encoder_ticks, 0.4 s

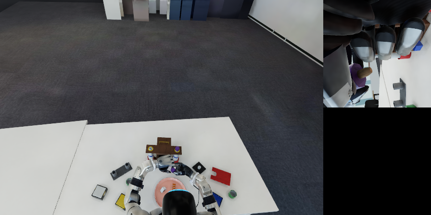R joints -7 -29 11 -11 28 28 32, 279 -32 167, -27 95 15, -91 -30 27, 24, tips -11 -80 124, -13 -116 124, -1 -82 78, 13 -84 73, 29 -89 66. L joints -35 22 -15 8 31 -40 -43, 282 -29 171, -30 -56 -77, 39 -81 44, 36, tips 19 65 135, 18 114 133, 20 80 82, 32 83 74, 44 86 63. Camera -127 66 1125, 68 -3 -73, -1 -100 3
1963,1714,2174,1923,2371,2371,2412,24,-11,-80,124,-13,-116,124,-1,-82,78,13,-84,73,29,-89,66,1654,2301,1881,2138,2403,1594,1557,36,19,65,135,18,114,133,20,80,82,32,83,74,44,86,63

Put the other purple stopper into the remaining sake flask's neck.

1963,1714,2173,1923,2372,2371,2404,0,-11,-80,124,-13,-116,124,-1,-82,78,13,-84,73,29,-89,66,1661,2297,1876,2141,2412,1582,1568,0,21,73,132,19,109,132,20,80,82,32,83,74,44,86,63
